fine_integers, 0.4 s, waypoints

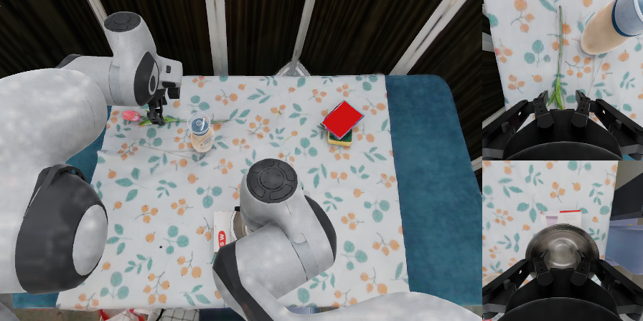R 349 -43 127, -2 -2 -100, -100 -7 2, 62. L 670 253 74, -1 0 -100, -100 -8 1, 60. Camera 224 -1 843, 37 2 -93, 7 -100 1
34891,-4342,12692,22823,-21205,-47,6195,66967,25279,7434,23085,-21220,-96,5957

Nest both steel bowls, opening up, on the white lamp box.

35194,-4539,11787,23079,-21237,-81,4416,66973,25315,7455,23237,-21071,-122,5955
